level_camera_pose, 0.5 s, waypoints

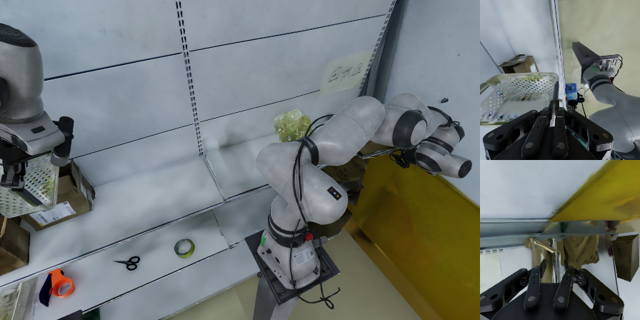R 745 897 903, -18 54 82, 11 84 -53, 45. L -498 466 358, -44 89 -12, 32 3 -95, 10. Camera 874, 0 73 68, 100 0 0
R686724476482554582511584447045 L376616340456589488532503405010

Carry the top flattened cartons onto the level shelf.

R680725480475502597500600498050 L376616340456589489532503405000
